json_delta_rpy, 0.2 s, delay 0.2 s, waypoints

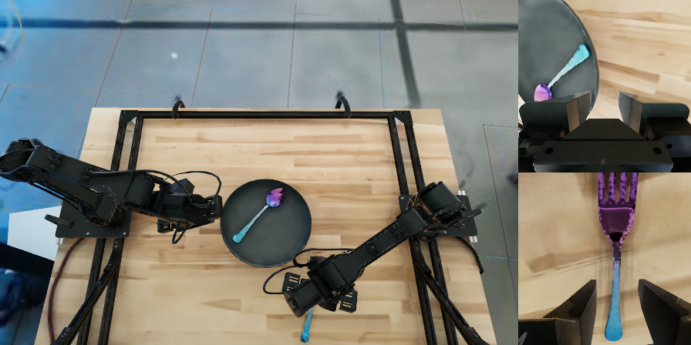R -235 -124 37, -19 5 -98, -29 -96 0, 30. L -48 162 152, 4 -47 -88, -11 87 -47, 31. Camera -295 26 1030, 40 0 -91, 0 -100 0

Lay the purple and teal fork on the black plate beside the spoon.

{"right": {"position": {"x": -3.3, "y": -1.2, "z": -19.8}, "rotation": {"roll": 0.5, "pitch": -0.3, "yaw": 0.3}, "grip": 0.00}, "left": {"position": {"x": 0.5, "y": -0.6, "z": -0.7}, "rotation": {"roll": -0.2, "pitch": -0.1, "yaw": 0.4}, "grip": 0.40}}
